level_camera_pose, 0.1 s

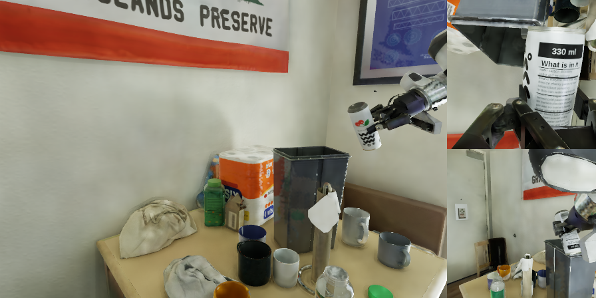R 444 91 785, -85 52 8, 2 18 -98, 52. Camera 538, 0 20 98, 100 0 0
R611523446415552508502518402052

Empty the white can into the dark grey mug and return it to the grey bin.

R603520451419558509502519402052
